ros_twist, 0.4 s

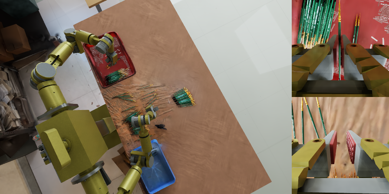R 483 -49 60, 23 11 -97, -3 -99 -12, 16. L 357 424 112, -20 -5 -98, -23 97 0, 4. Camera 426 -26 1287, 4 7 -100, 89 -46 0

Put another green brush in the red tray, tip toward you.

right_twist: {linear: {x: 0.031, y: 0.045, z: -0.011}, angular: {x: -0.16, y: -0.14, z: 0.27}}
right_gripper: {position: 0.018}
left_twist: {linear: {x: -0.024, y: 0.039, z: -0.019}, angular: {x: 0.01, y: 0.01, z: -0.15}}
left_gripper: {position: 0.000}
